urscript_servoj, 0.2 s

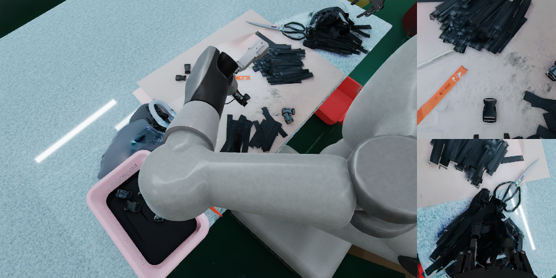R joints -70 59 67 -98 16 -13 66, 292 -499 172, 46 37 -81, 88 -29 37, 45. L joints -79 34 104 -92 -42 37 -38, 389 38 62, -1 -41 -91, -100 2 0, 39. Camera 126 444 795, 28 -28 -92, -71 -70 0
servoj([-1.2231, 1.0218, 1.1607, -1.7066, 0.2764, -0.2328, 1.1438]) # right
rq_move(90) # right
servoj([-1.3754, 0.5997, 1.8075, -1.6042, -0.7249, 0.6412, -0.6647]) # left
rq_move(113) # left

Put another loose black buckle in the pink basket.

rq_move(86) # right
servoj([-1.3723, 0.5724, 1.8123, -1.5876, -0.7187, 0.6425, -0.6657]) # left
rq_move(110) # left
